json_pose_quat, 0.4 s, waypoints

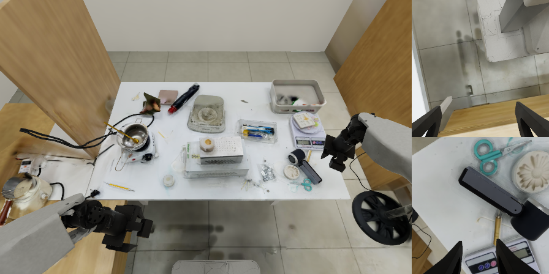R 522 -432 123, -5 2 -100, 46 89 0, 35. L 251 268 171, -6 -34 -94, -99 16 1, 74. Base. Head 0 58. Camera 160 59 856, 53 0 -85, -1 -100 0
{"right": {"position": [0.522, -0.432, 0.123], "rotation": [0.026, -0.235, -0.972, -0.005], "gripper": 0.035}, "left": {"position": [0.251, 0.268, 0.171], "rotation": [0.135, 0.638, -0.750, 0.111], "gripper": 0.074}, "base": [0.000, 0.000, 0.000], "head": [0.000, 1.009]}

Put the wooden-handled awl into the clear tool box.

{"right": {"gripper": 0.034}, "base": [0.019, 0.003, 0.000]}
